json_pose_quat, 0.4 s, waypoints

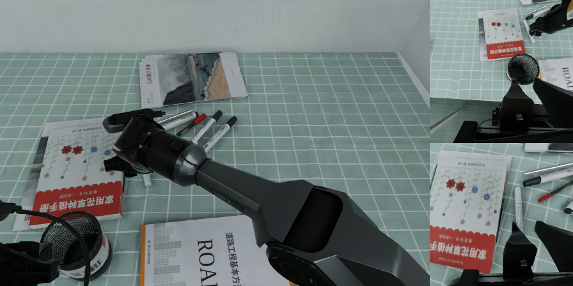R 394 170 39, 46 19 -87, 29 -95 -6, 36. L 164 274 157, 56 -2 -83, -2 -100 1, 36. Camera 18 29 568, 63 -1 -78, -1 -100 0
{"right": {"position": [0.394, 0.170, 0.039], "rotation": [0.065, -0.957, -0.135, -0.248], "gripper": 0.036}, "left": {"position": [0.164, 0.274, 0.157], "rotation": [0.009, 0.956, -0.006, 0.292], "gripper": 0.036}}

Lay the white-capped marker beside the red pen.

{"right": {"position": [0.402, 0.179, 0.019], "rotation": [0.070, -0.956, -0.135, -0.253], "gripper": 0.037}, "left": {"position": [0.165, 0.274, 0.157]}}
